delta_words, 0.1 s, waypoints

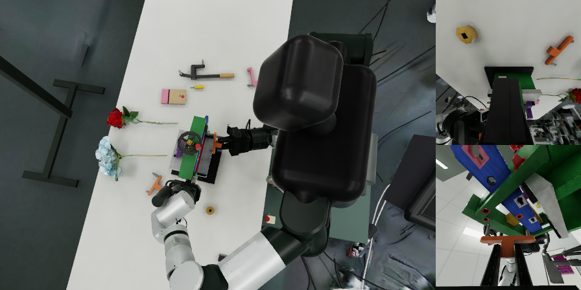R 15 1067 247, -95 -25 -19, -7 74 -66, 20. L -110 1080 90, 9 92 38, -97 0 23, 22. Camera 1250, 0 97 22, 100 0 0

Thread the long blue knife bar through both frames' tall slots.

R left 1 up 2 away 4 tipaway 2 cw 2 tipleft 5 close 20 L right 0 tipaway 0 close 22
